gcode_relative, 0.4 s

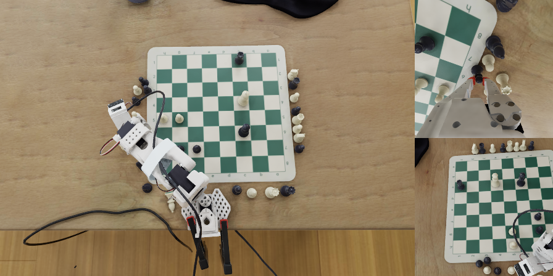R 141 144 37, 6 6 -100, -37 93 3, 11. Camera 1 0 715, 20 -2 -98, -7 -100 1

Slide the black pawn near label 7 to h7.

G91 G1 X-4.2 Y-13.8 Z16.4 A1.9 B-0.5 C-10.3 S4.1
